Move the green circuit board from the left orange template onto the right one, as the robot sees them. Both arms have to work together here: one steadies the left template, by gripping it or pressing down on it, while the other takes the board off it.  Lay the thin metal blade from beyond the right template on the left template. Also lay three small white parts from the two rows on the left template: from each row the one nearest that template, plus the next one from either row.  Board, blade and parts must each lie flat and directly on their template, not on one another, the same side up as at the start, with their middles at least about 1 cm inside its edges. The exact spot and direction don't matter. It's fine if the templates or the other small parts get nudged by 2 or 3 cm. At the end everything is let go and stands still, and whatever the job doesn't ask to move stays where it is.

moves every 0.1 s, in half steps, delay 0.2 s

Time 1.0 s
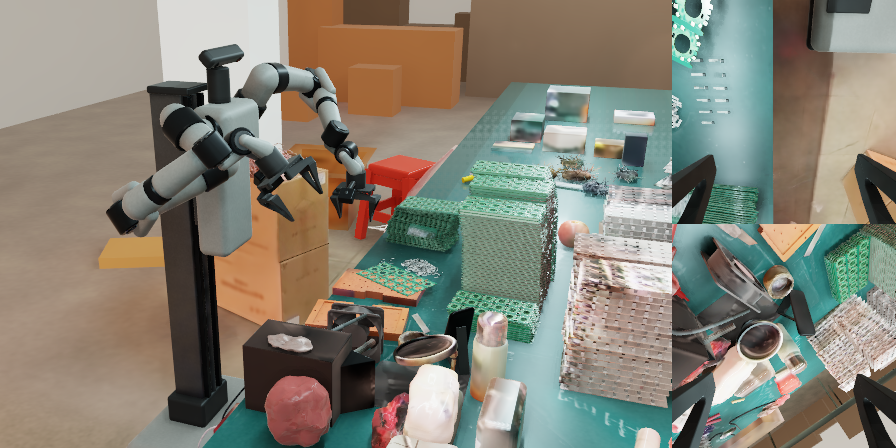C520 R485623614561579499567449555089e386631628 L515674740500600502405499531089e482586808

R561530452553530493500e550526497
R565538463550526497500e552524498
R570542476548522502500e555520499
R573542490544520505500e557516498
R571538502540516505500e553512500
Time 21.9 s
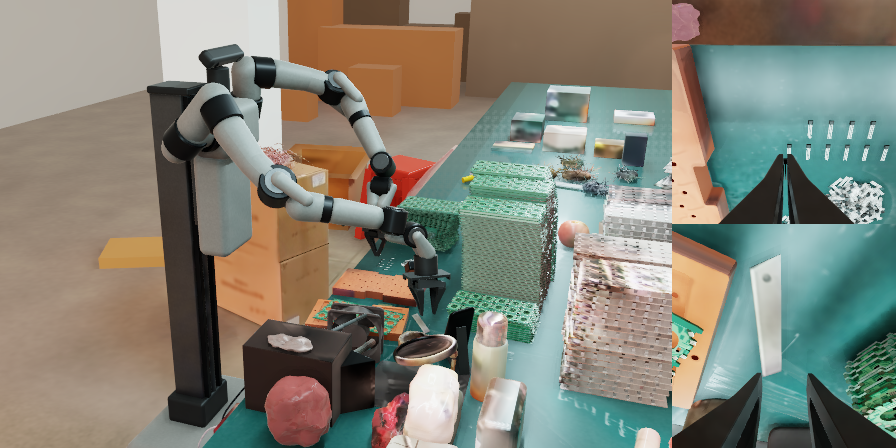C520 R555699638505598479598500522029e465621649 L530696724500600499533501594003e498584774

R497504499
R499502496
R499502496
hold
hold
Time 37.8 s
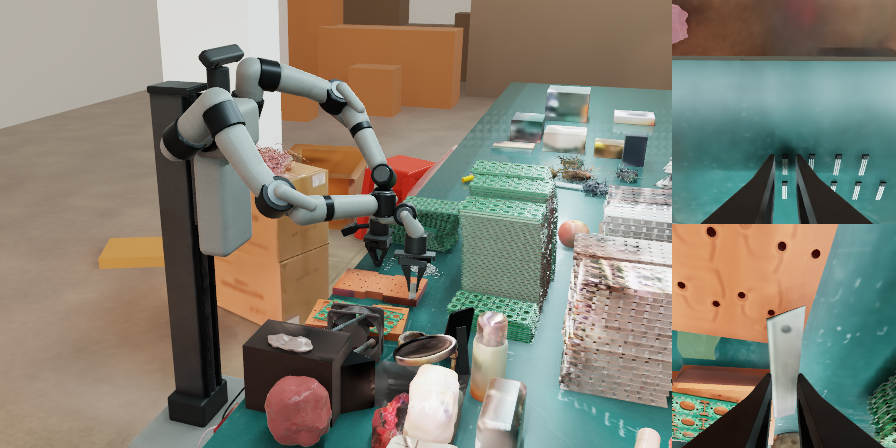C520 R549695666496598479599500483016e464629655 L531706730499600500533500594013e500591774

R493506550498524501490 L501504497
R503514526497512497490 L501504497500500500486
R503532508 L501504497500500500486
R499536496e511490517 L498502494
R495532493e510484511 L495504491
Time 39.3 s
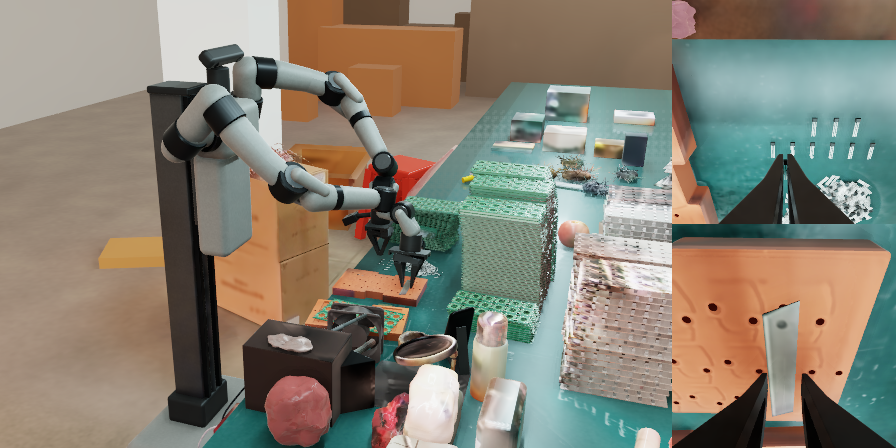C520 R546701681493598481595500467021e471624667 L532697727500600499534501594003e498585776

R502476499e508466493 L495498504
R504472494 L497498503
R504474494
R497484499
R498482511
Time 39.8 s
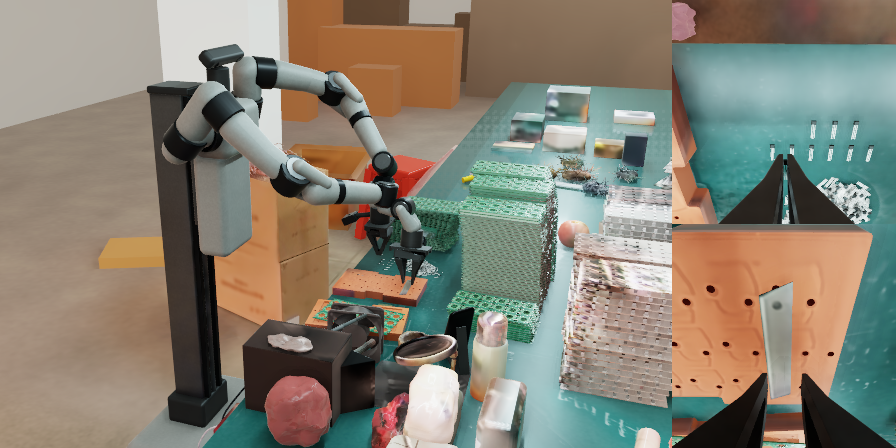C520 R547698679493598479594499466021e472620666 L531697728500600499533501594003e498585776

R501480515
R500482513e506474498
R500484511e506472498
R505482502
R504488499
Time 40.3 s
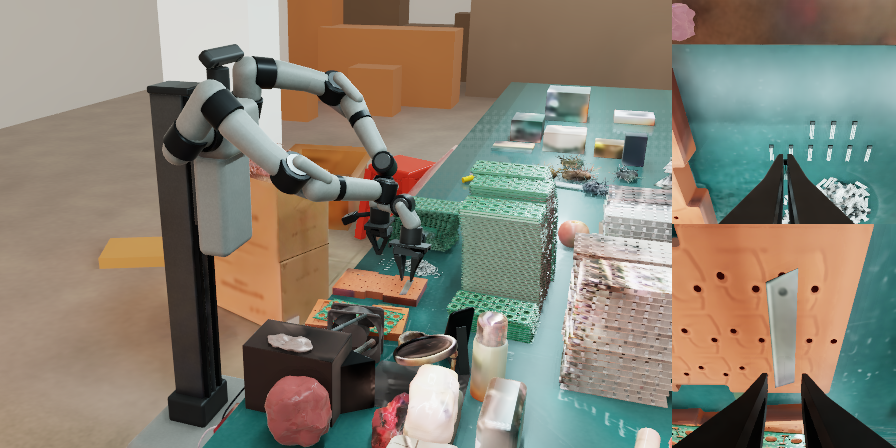C520 R546695681492598481594501467021e472617665 L531697728500600499534501594003e498585776

R499496504
hold
R499498504
R499498504
hold
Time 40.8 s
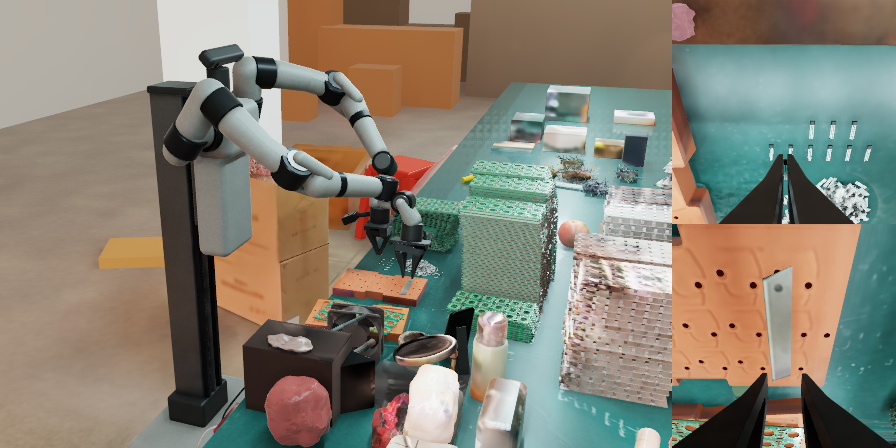C520 R547694680493598480594500467021e473615665 L531697728500600499534501594003e498585776

hold
hold
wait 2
R487482481500500500513
R473462461500500500513
R475458456499500498508
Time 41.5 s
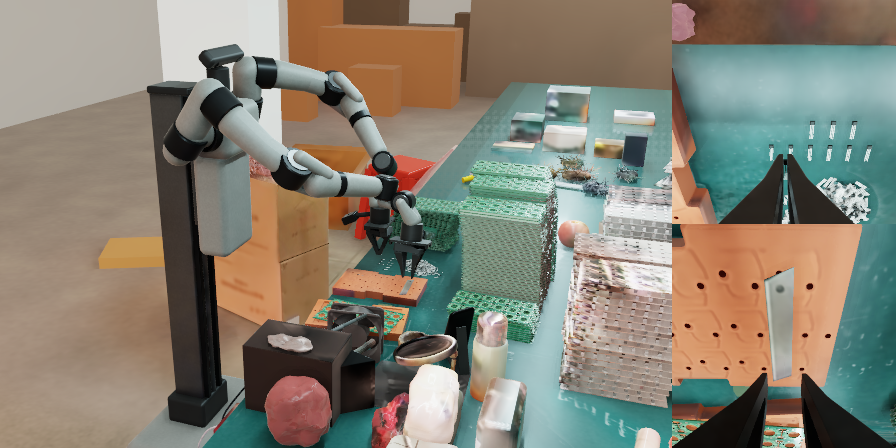C520 R546693680493598480594500467024e472614664 L531697728500600499534501594003e498585776

R471468449
R460480449e471466445
R459482445e469464445
R467474438
R468472441
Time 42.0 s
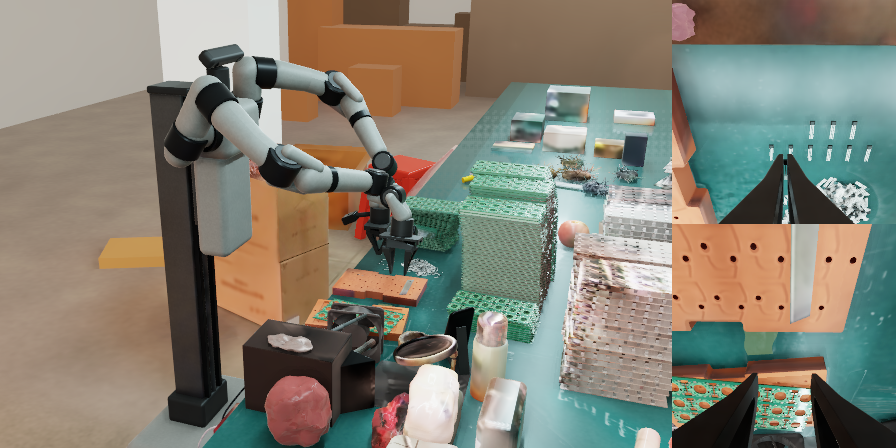C520 R537686667493598481594501466034e465608649 L531697728500600499534501594002e498585776

R464478447
R463482445 L487500475
R464480449 L472498446
R464480449 L466498430
R478486468 L477498444
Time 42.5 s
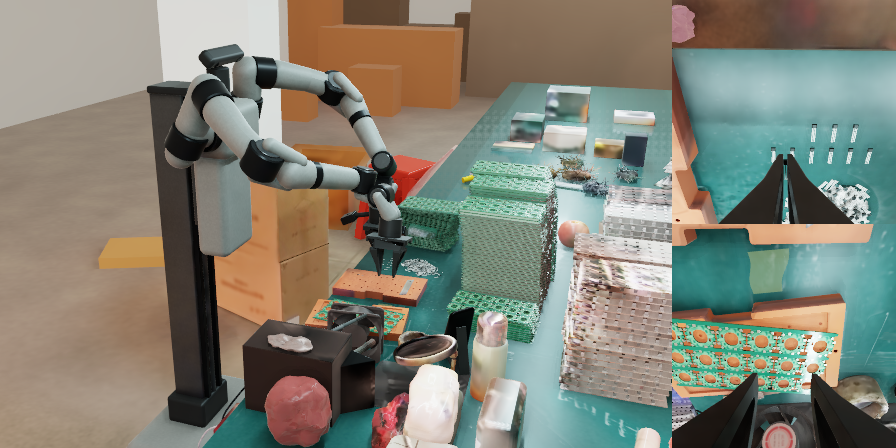C520 R530681654494598480594499465034e458602638 L529697727499600500533500595002e498585776

R491494488 L480496446
R501498508e503488503 L477496438
R501498515e504488505 L471496426
R503496509 L477494436
R506498504 L476498441
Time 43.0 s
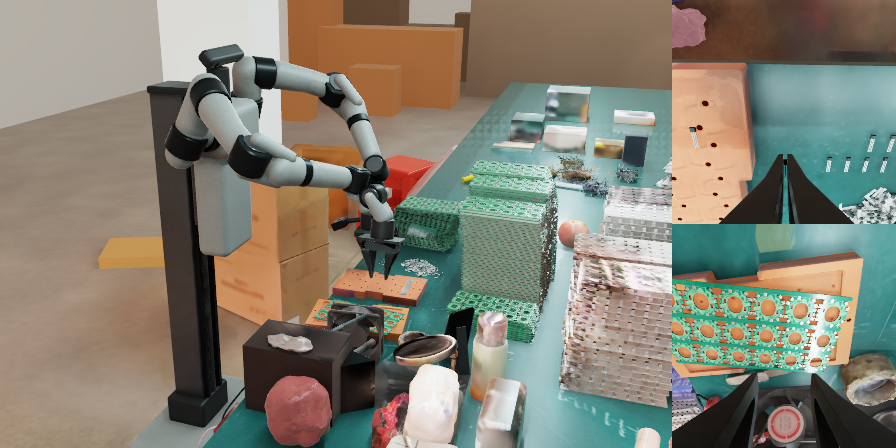C520 R525679648493598480594499466034e452599633 L522696713499600501533499595002e500586770

R503500503 L472500436497498499498
R501500504 L468498424
L467500440
L481518465
L489536476
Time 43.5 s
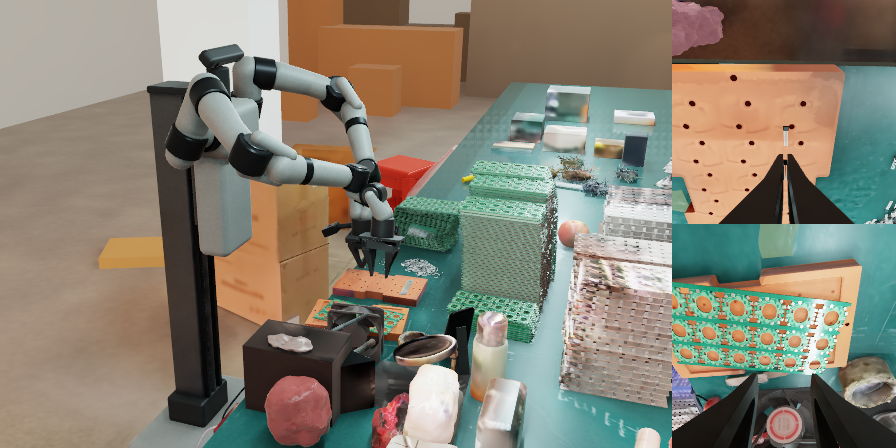C520 R526678649494598480594499467034e453598634 L515696698500600500534500594002e501588764

L494536485
L498524488
L502514493
L504512494
L504506492499498498514
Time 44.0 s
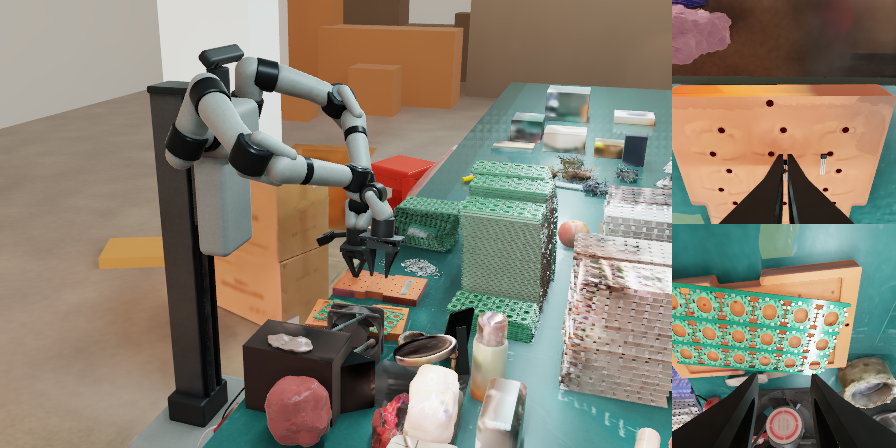C520 R526678649494598480594499467034e453598634 L514701697499600500533500594002e502592761

L504504492499498498507
L502502493
L502500493
L502492493
L501486496
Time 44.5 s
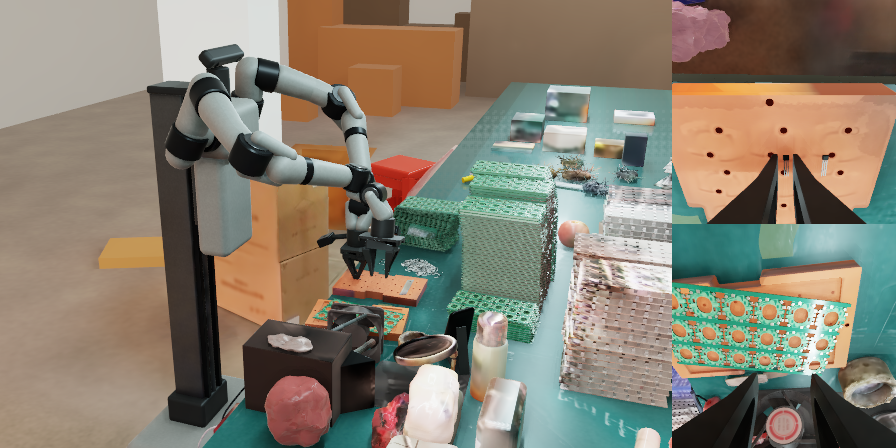C520 R526678649494598480594499467034e453598634 L514701696499600500533500595009e502592761

L517470517498500501505
L532456535498500501505
L550466554
L555484557
L543496548
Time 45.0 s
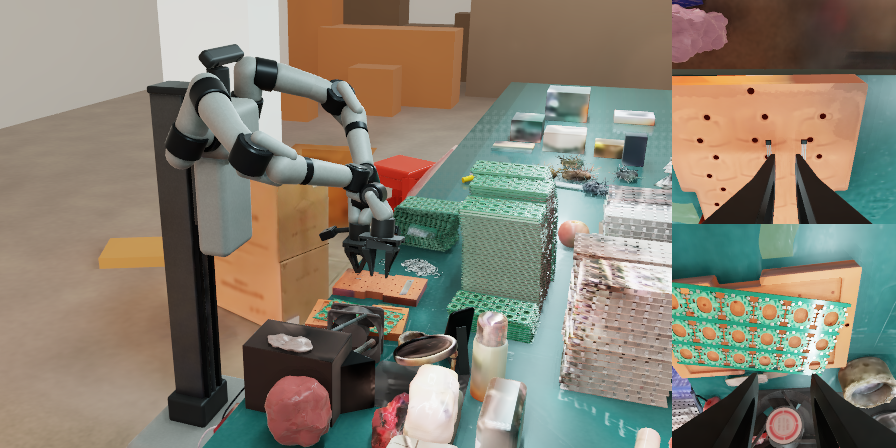C520 R526678649494598480594499467034e453598634 L518696702499600500533500594013e501589764

L549498552499500498500
Re503492503 L548496555
Re504492505 L548496550e497504527
L541500542e497508522
R502500493 L529508534
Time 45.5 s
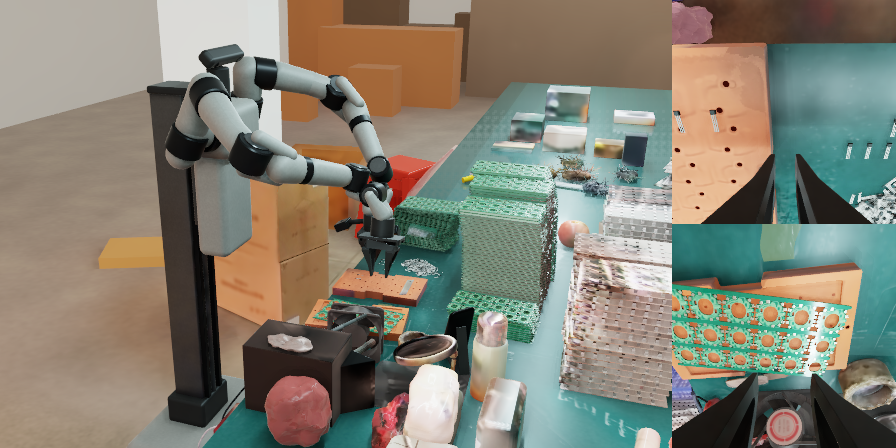C520 R526678650494598480594499467034e453597634 L527696713499600500534500594013e500587769

R500502494 L519514534
L519510529
L516506522
L511504513
L508506505
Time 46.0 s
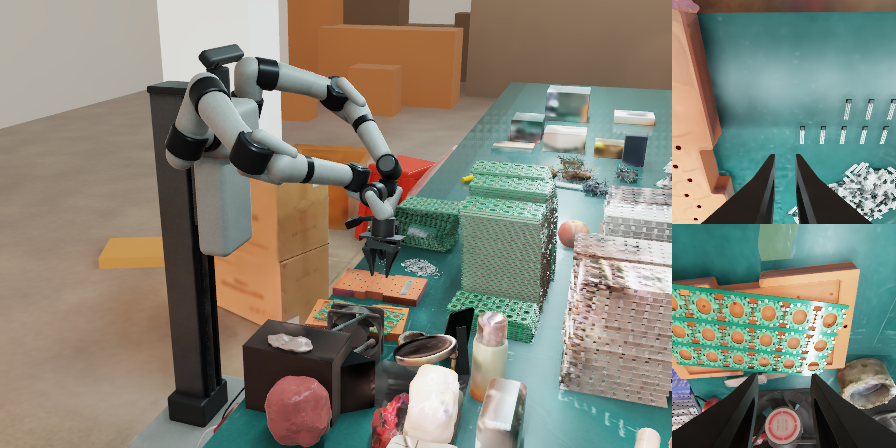C520 R526678649494598480594499467034e453597634 L534697721500600500534500594013e500588772

L505510502
L502510499
L499510498
L501510497
L504512499
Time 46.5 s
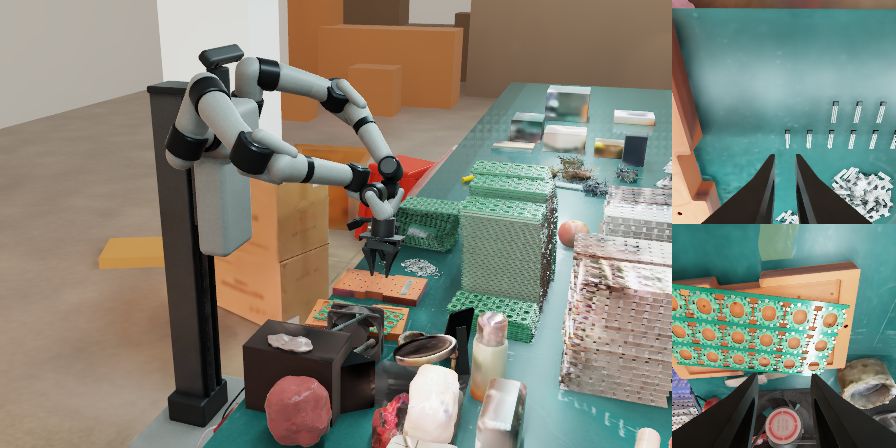C520 R526678649494598480594499467034e453597634 L535699723499600500533500594013e500590772

L504508499
L502502495
L502500493
L504498492
L502498493
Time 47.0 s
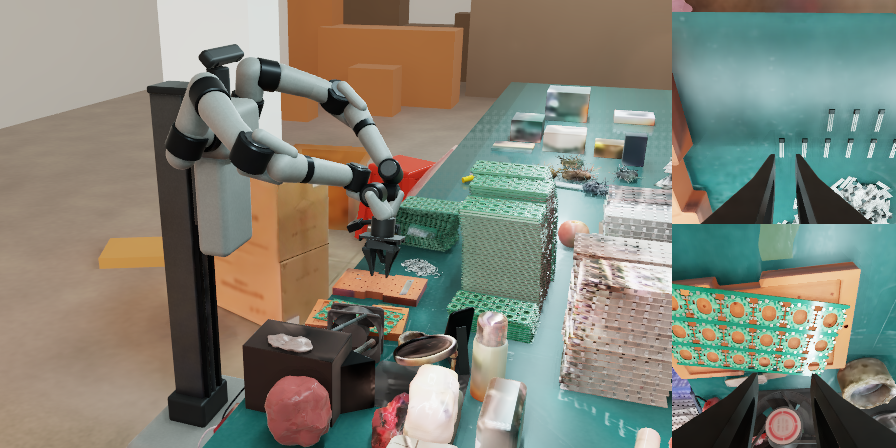C520 R526678649494598480594499467034e453597634 L535701724499600501533500594013e500591772

L502500493
L501500497
hold
hold
hold
L504512499
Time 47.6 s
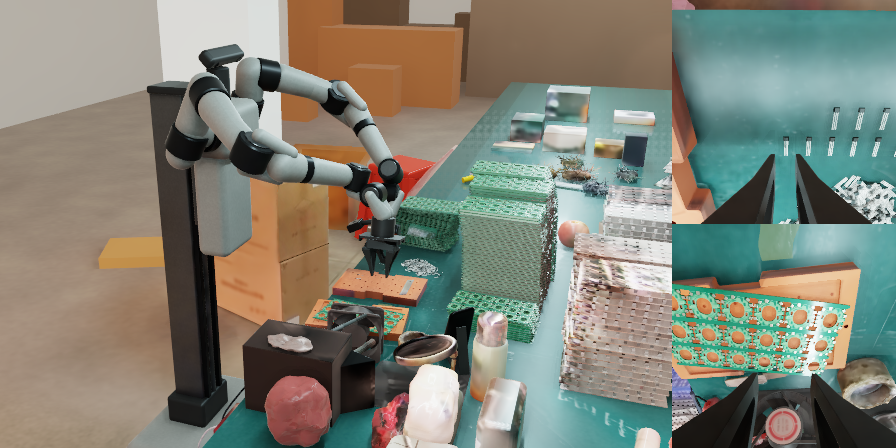C520 R526678649494598480594499467034e453597634 L535701723499600500533500594013e501591772

L504524499
L499528498
L495524498
L499516496
L501512497
L499508498
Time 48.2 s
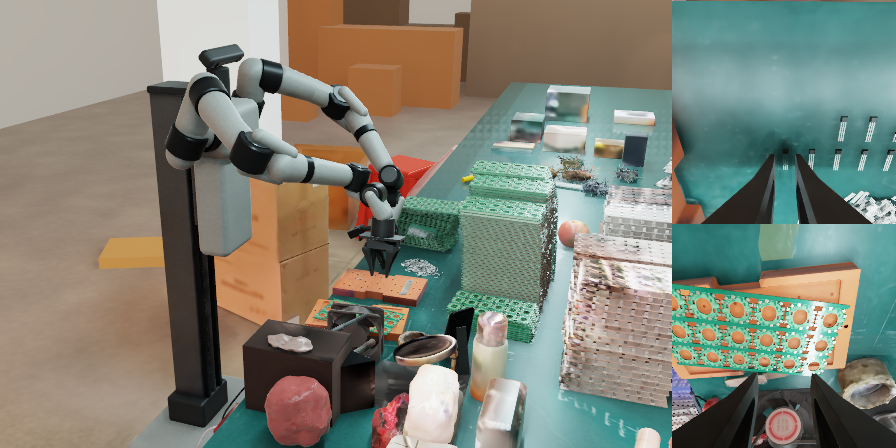C520 R526678649494598480594499467034e453597634 L535706723499600500533500594013e501594771

L499508498
L498504501500502500487
L500504500500502500487
L497502497
L494504496
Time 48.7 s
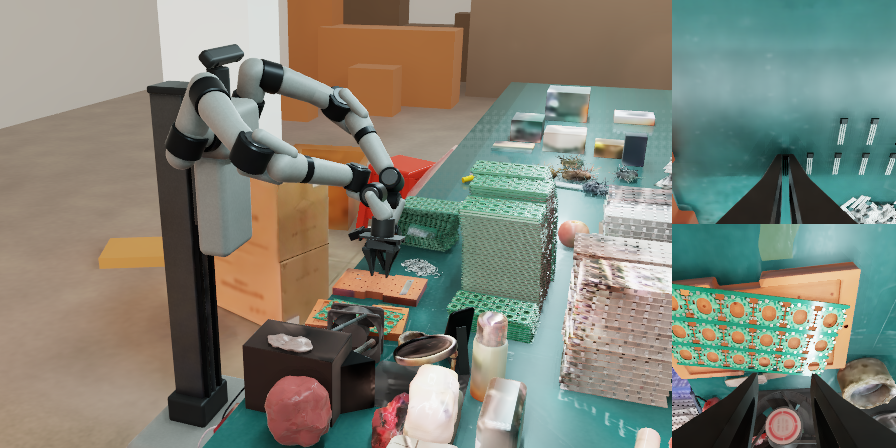C520 R526678649494598480594499467034e453597634 L536707724500600500533500594002e501595770

L494492496
L494480496
L498450501
L498426501
L506446511
L503480514
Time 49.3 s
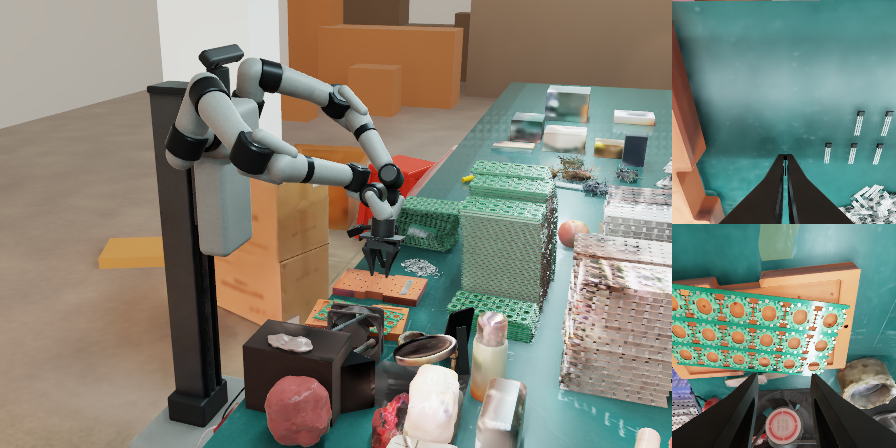C520 R526678649494598480594499467034e453597634 L535702720499600497534503594002e501593771

L493502511
L491504510
L491502510
L494502507
L499500503
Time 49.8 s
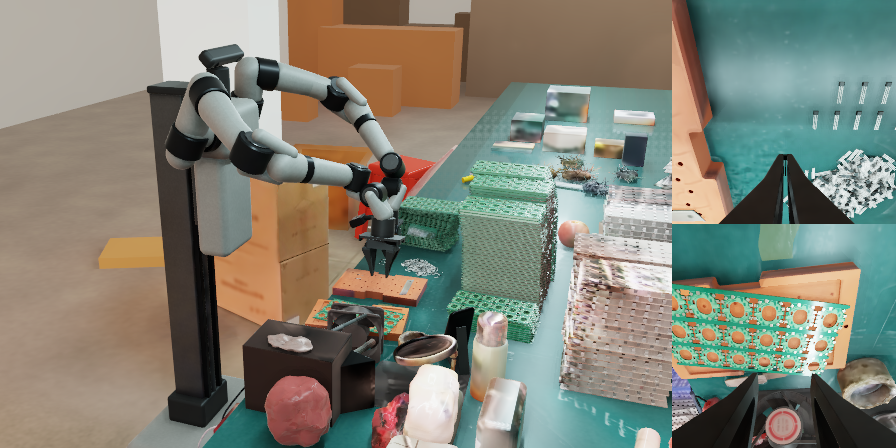C520 R526678649494598480594499467034e453597634 L536696721501600498534502594002e500588772

hold
hold
L483498476
L465498451
L460498444
L463494439
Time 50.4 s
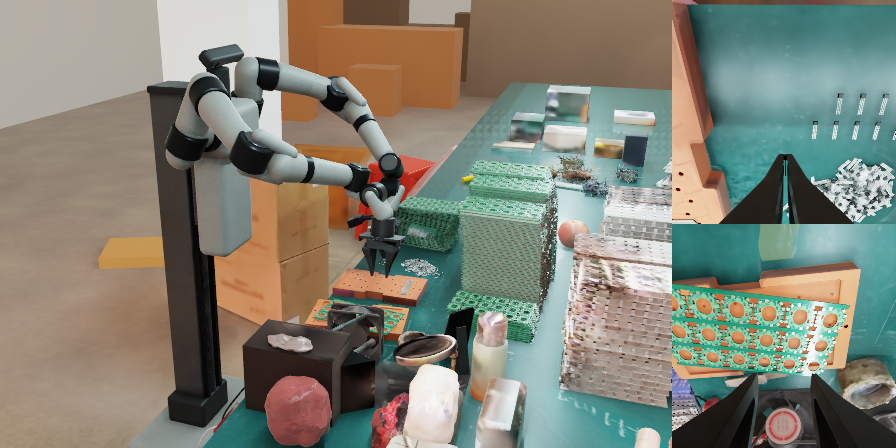C520 R526678649494598480594499467034e453597634 L532697720499600500533501595002e500588772

L464492437499500498498
L463494441
L461496440
L461494440
L462494442499500498498
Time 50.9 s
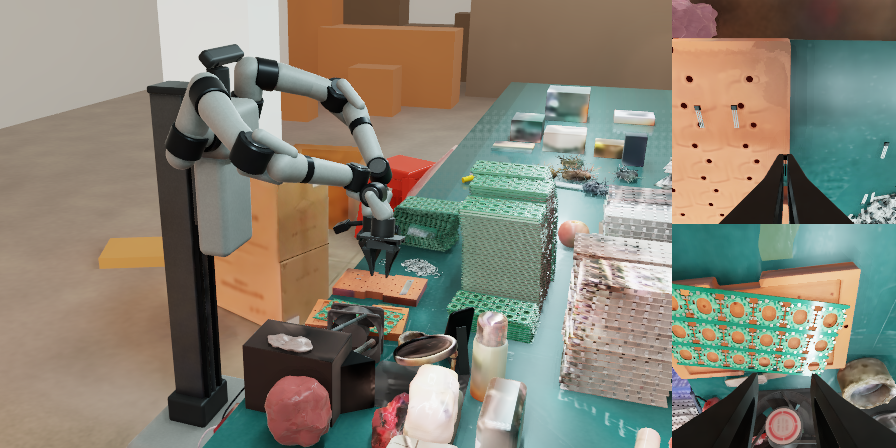C520 R526678649494598480594499467034e453597634 L524696707499600500532501595002e501589768

L460498438
L460500438
L463502445
L474516465
L489532483
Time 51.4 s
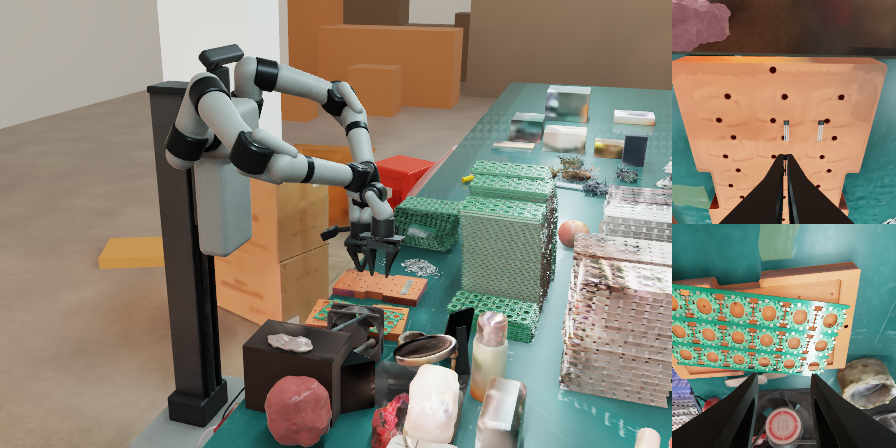C520 R526678649494598480594499467034e453597634 L514696693500600500532500595002e502591762

L497530491
L502520493
L502512495
L502510495
L501506496498500501514
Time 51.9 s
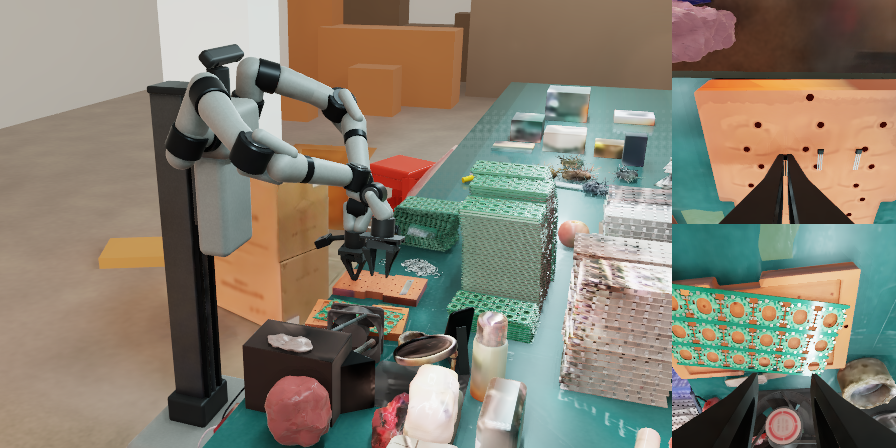C520 R526678649494598480594499467034e453597634 L512701691499600500533500595003e502594759

L501504496498500501507
L502502495
L502500493
L500492494
L501484496
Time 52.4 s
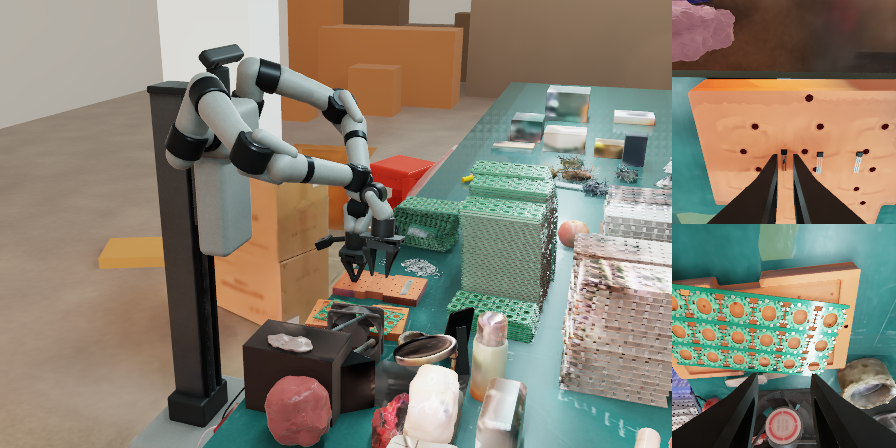C520 R526678649494598480594499467034e453597634 L513701691499600500532500595009e502594759

L501440497499500498521
L501398497499500498521
L512374498499500496513
L520374501e483430536
L510424503e490462525
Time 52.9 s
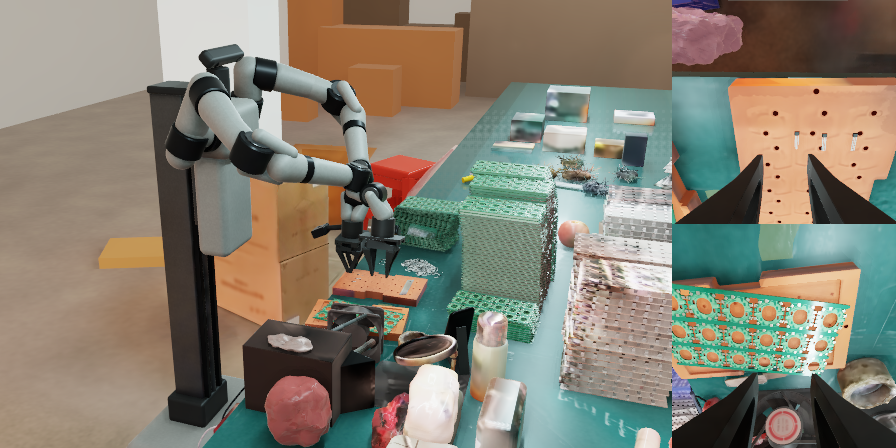C520 R526678649494598480594499467034e453597634 L511687689498600499533502594029e501587761

L506472504
L499500509
L498502507
L498502507
L500502506
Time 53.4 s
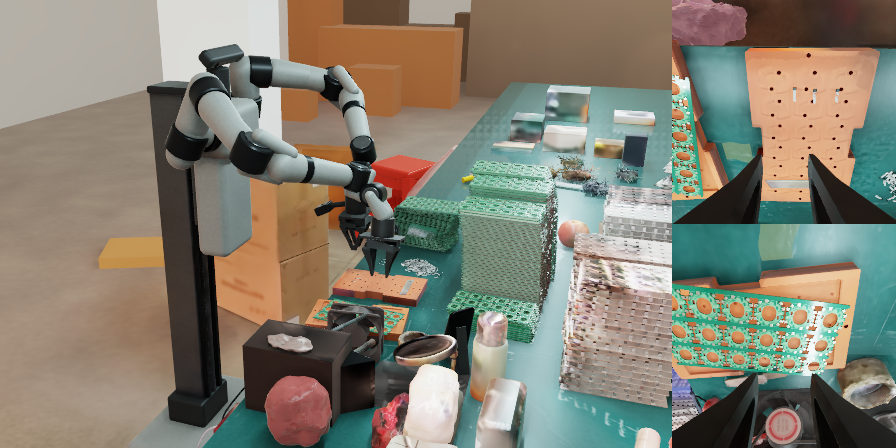C520 R526678649494598480594499467034e453597634 L513676689500600498533502594029e500580765

L499500504
hold
hold
hold
hold
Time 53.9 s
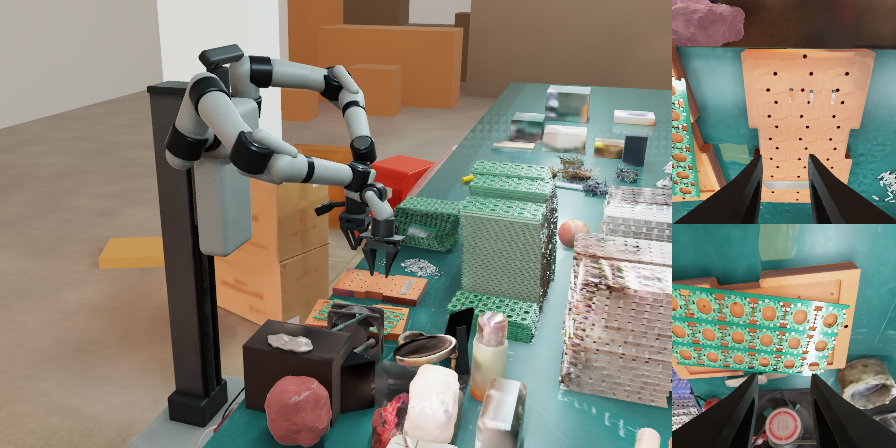C520 R526678649494598480594499467034e453597634 L513676690500600498533501594029e500580765

hold
hold
hold
hold
hold
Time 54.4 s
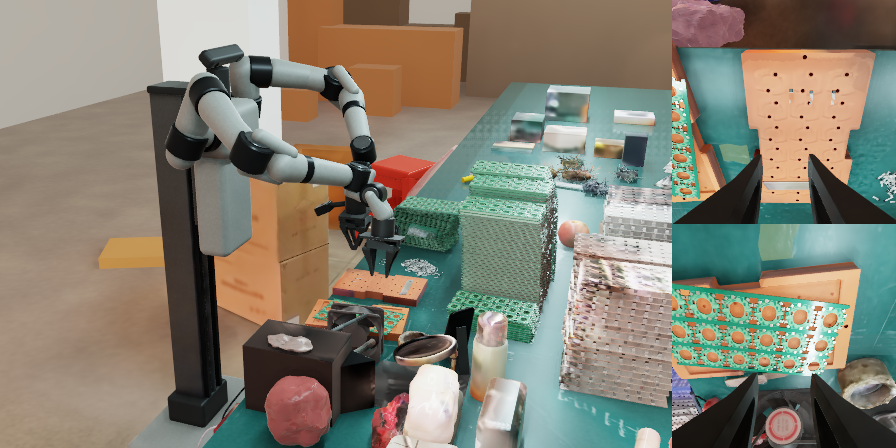C520 R526678649494598480594499467034e453597634 L513676690500600499533501594029e500580765

hold
hold
hold
hold
hold
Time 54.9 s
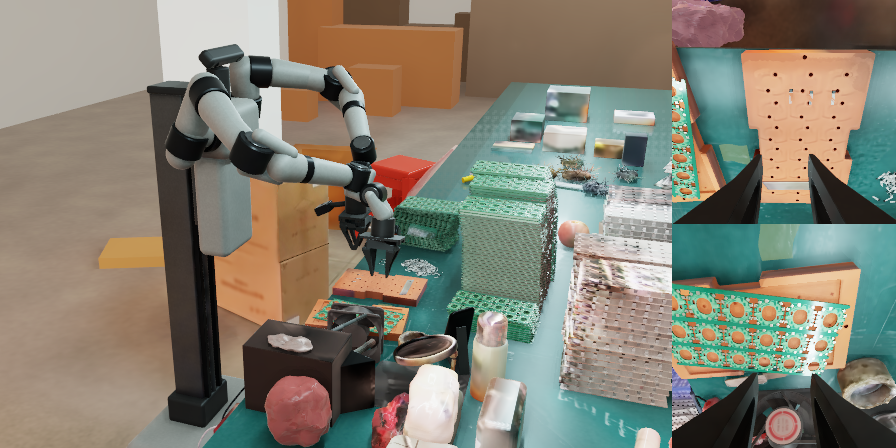C520 R526678649494598480594499467034e453597634 L513676690500600499533501594029e500580765

done
